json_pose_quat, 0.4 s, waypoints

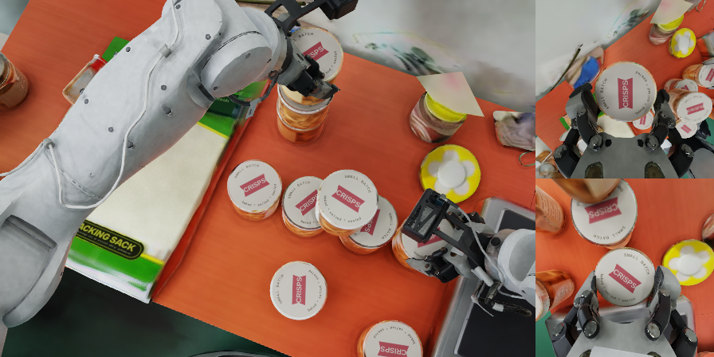R 425 -204 71, 22 51 -83, 92 -39 0, 88. L 603 26 230, 41 -38 -83, -68 -73 0, 97. Camera 230 9 936, 27 5 -96, 20 -98 0
{"right": {"position": [0.425, -0.204, 0.071], "rotation": [0.159, -0.798, -0.528, -0.243], "gripper": 0.088}, "left": {"position": [0.603, 0.026, 0.230], "rotation": [0.106, 0.890, -0.352, 0.270], "gripper": 0.097}}

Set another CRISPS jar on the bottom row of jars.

{"right": {"position": [0.424, -0.204, 0.069], "gripper": 0.109}, "left": {"position": [0.603, 0.025, 0.237], "rotation": [0.106, 0.891, -0.351, 0.270], "gripper": 0.048}}
